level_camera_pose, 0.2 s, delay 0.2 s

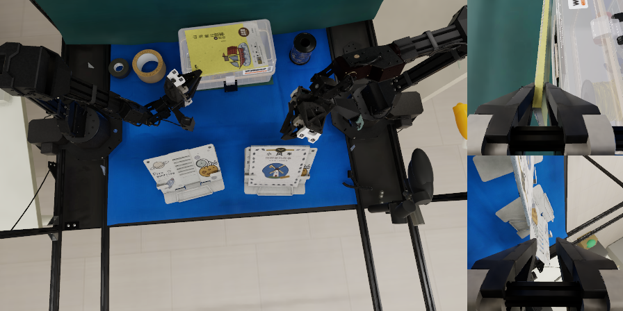R 131 670 201, -44 79 -42, -4 -49 -87, 19. L -110 768 421, 74 2 67, -1 100 -1, 7. Camera 941, 0 98 21, 100 0 0
R533668300456579458496451413019 L473692355574502567499600499007

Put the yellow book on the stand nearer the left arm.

R533668300456579458496451413020 L473687355575500566500600500000
